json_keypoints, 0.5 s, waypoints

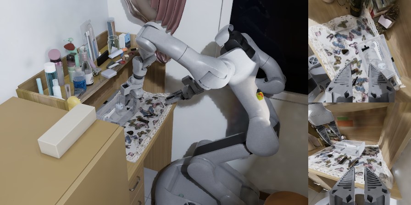R 346 -182 91, 82 21 -53, 25 -97 -1, 38. L 509 37 129, 26 -3 -97, 86 -45 24, 69. Camera -124 1236 1090, 31 -77 -56, -93 -37 0
{"right": {"points": [247.4, -207.2, 154.6, 339.0, -153.8, 91.5, 353.2, -209.6, 91.2]}, "left": {"points": [478.5, 40.9, 245.3, 547.5, 17.5, 140.2, 471.2, 57.1, 118.6]}}

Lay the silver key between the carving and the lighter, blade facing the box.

{"done": true}
